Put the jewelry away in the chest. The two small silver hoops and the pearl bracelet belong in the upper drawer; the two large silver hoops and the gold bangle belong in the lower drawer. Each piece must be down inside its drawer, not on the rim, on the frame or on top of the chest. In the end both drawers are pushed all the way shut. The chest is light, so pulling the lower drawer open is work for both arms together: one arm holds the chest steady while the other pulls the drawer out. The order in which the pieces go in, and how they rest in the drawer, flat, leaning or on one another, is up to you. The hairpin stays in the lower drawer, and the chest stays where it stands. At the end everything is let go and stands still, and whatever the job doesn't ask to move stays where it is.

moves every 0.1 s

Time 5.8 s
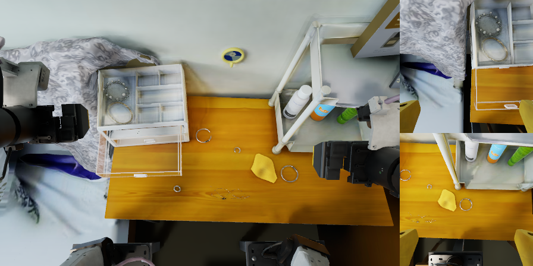C569 R567616284500588548600500500094 L429616301500588547600499503094

R489511501500500500495 L502505505500507502495
R479521503500500500495 L504510511499515505495
R482518500 L504509511499514505500
R482519498500504500494 L506508512500516504494
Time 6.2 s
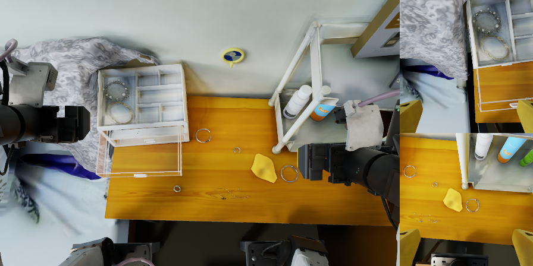C569 R560621285498588547600500505088 L429619303500589546600503494089

R480522501501505499495 L507508512500516504495
R474529500500505500494 L507509514500518505494
R485520499500507500500 L506507511500514503500
R486521501500507500494 L506508511500515503494
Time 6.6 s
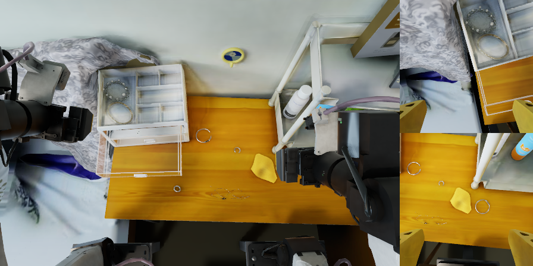C569 R552630286497588547600500506081 L430622305503589545598507480081

R483523504502506499494 L507507512501516504494
R477530504501505499494 L508509514501518504495
R486522502500506499495 L507508511500514503500
R490522504499507499494 L507508511500515503494
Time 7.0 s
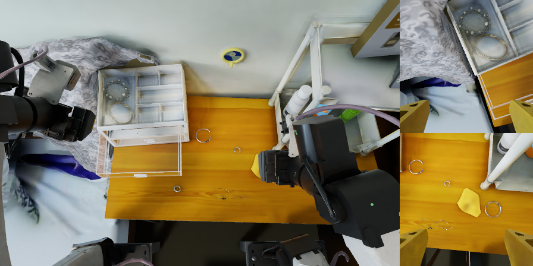C569 R544638288498588547600500505072 L431624308505590544594511468074

R488526509498505499494 L507508512500516504495
R483535511495503499494 L508510514500518504500
R488529507495503499494 L507508511500514503500
R490528508494502499494 L507508511500515503495
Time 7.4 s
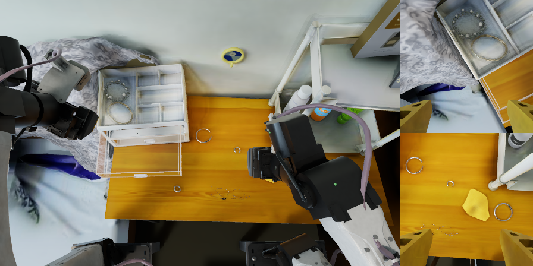C569 R539648291499591543600500503064 L432627311507591542588514455070

R490530512493502499494 L508508512501516503495
R488538515491500498494 L508509514501518504494
R490531508492499499494 L508508511500514503500
R489529508492499500494 L508508511500515503494
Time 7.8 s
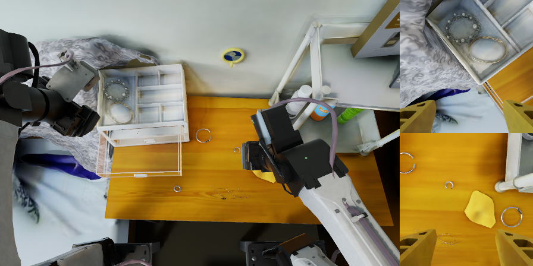C569 R537658296501594535600498502055 L434629313509591540581517444062

R486531511493498501494 L508508512501516503494
R484539513490498501494 L508509514501518504495
R489531506491498500494 L507508511500514503500
R488530507492498501494 L508509512500516503494
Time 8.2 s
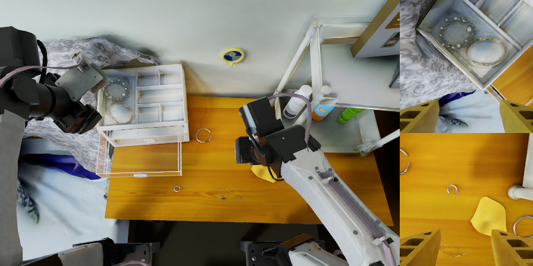C569 R533668301501596527600498503047 L435632316510592538572520433056

R487531511492498501494 L508509514501518504495
R487533510491498501494 L508508515501518504500
R487532510491498501494 L509510517500521505494
R485528515493498502494 L510511519501524505495
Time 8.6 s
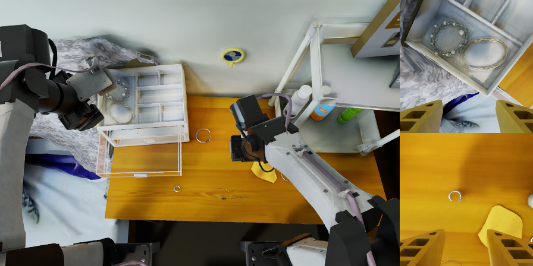C569 R531680303501599517600498504038 L436637319512594533559520422049

R485525517494498502494 L510510522502527506494
R485521518495498502494 L510507524503528507494
R488515515498498502496 L510505525504529507494
R490513512500498502500 L510504526504528507494
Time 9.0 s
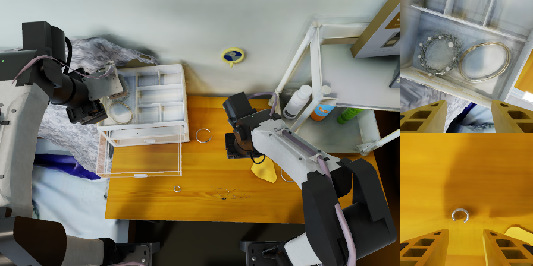C569 R528689307502599510600498505032 L439643323513595527535521409040

R493507509501498502500 L508499521505521505494
R494503506 L507499519505519504494
R495500504 L506497518505517504494
R496500504 L506498519505517504494
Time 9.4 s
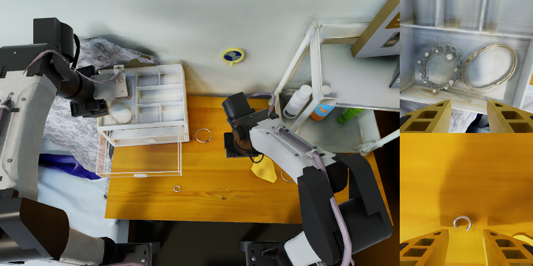C569 R528690307501599510600498505032 L440646326514596524518522404032

R496500504 L505498518504514503494
R496500504 L504498517504513503494
R496499503 L504497517504512503494
R497498504 L505498516504512503494
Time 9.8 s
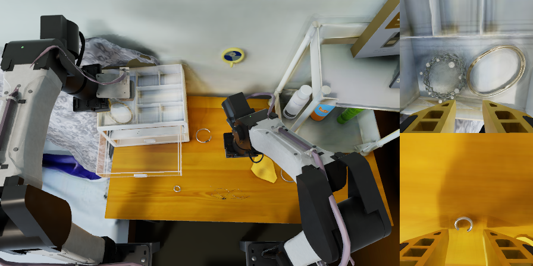C569 R528690308500599510600499506032 L441648329514596522506522403023

R497498504 L505498515504512504500
R498498503 L504497513504509503500
L502495512504506502500
L501493512504504501500
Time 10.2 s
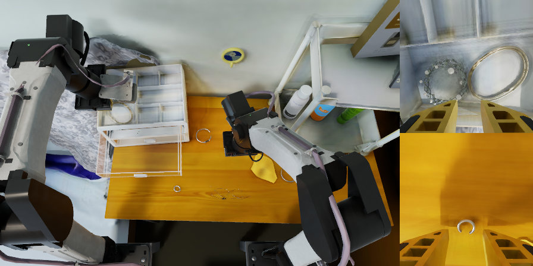C569 R527690309500599511600500506032 L442649330514597521498522402021

L501493511504503501500
L502493511504502500500
L502493510503502500500
L502495508503501500500
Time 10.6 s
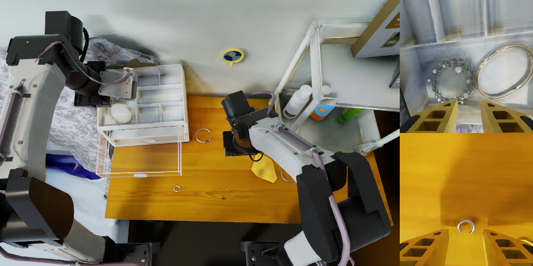C569 R527690309500599511600500506032 L442648332514596523497524403021

L502497504
L501499502
hold
hold
R500504499 L502499502500492499500
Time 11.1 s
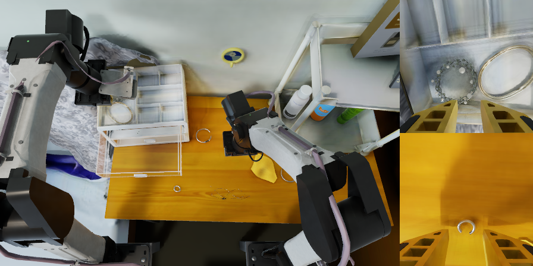C569 R527690309500599511600500506032 L442648332514596524496525403021

R501508498498500499500 L504499503500484497500
R501511498 L504500503500478497500
R501512498497500499500 L503500502499476496500
R500510499 L501501499498478497500
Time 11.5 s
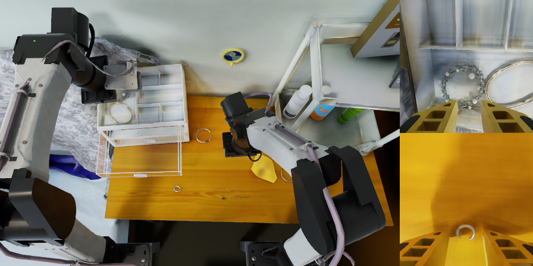C569 R527693308500600509600499506032 L444647335513595527510526404021

R500506499 L501501499498475497500
R500504499 L502501500498473496500
R501504499 L502501500498470496500
R501504499 L502502500498469496500
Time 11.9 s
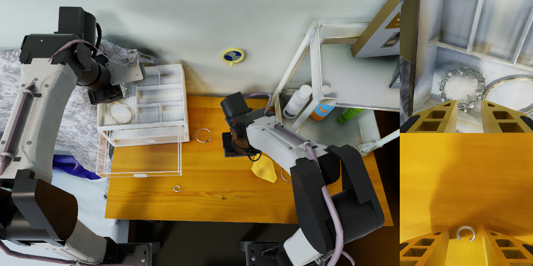C569 R527693308501600509600499506032 L446647336509595529534524409021

R501504499 L500502499499476497500
R501504499 L498502498499484498500
R501504498 L496502497499490500500
R501504498 L496502496499494500500
